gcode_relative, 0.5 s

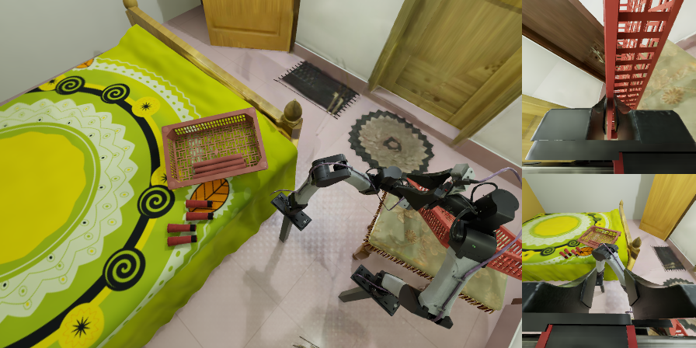R 118 -28 551, -4 100 -1, 100 4 -1, 55. L 356 -145 240, 27 -96 2, -62 -19 -76, 10. Camera -429 23 1220, 34 35 -87, 72 -70 0

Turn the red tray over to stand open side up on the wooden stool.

T1 G91 G1 X0.0 Y0.0 Z0.0 A0.0 B0.0 C0.0 S55.9
T2 G91 G1 X0.4 Y-3.4 Z-59.4 A6.5 B-18.8 C-0.7 S0.0
